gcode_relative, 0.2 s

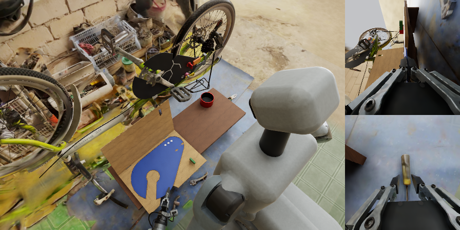R 160 -390 19, 18 -46 -87, -93 -37 0, 33. L 248 214 150, 57 -82 0, -1 0 -100, 3. Camera -18 423 1436, 41 -36 -84, -67 -74 0

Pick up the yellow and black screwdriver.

T1 G91 G1 X0.5 Y-0.1 Z-0.2 A6.9 B3.1 C0.2 S34.2
T2 G91 G1 X0.0 Y0.0 Z0.0 A0.0 B0.0 C0.0 S0.0
